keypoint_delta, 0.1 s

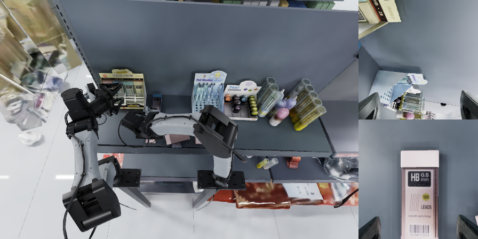R -115 784 386, -9 89 44, 100 9 2, 70. L -222 598 465, 55 22 81, 12 -98 18, 75. Camera 844, 2 87 50, 100 -3 0

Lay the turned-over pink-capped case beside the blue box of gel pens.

R495515506504504498513499495 L500500500501496501500504499
